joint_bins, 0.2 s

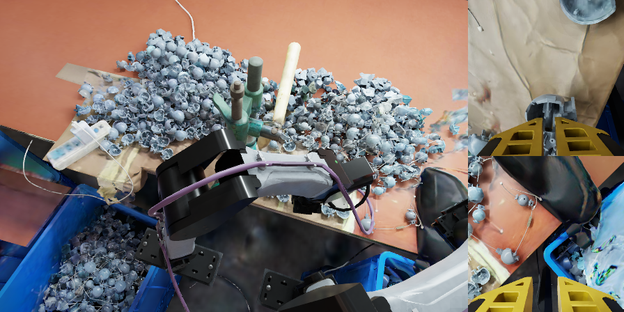R joints -49 69 68 -65 -2 -3, 180 -358 208, 29 -29 -91, -71 -71 0, 13. L joints -54 104 68 -48 -13 26, 236 -95 53, 25 4 -97, -95 -18 -26, 4. Camera -35 1 702, 44 14 -88, 31 -95 0

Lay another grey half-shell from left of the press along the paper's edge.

128 128 128 128 128 128 35 128 128 128 128 128 128 0
